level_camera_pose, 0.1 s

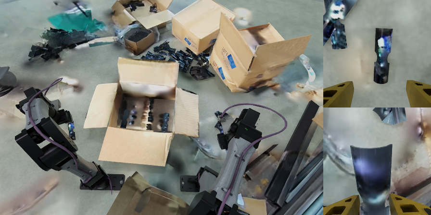R 299 703 243, 16 96 24, 97 -20 16, 31. L -484 762 352, -12 98 13, 91 6 41, 57. Camera 869, 1 86 51, 100 -1 0
R575676311516596524597480516031 L379690338488598513591506541057

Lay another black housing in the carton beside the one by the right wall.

R558666321506593536600493501020 L379690338488598513591506541058
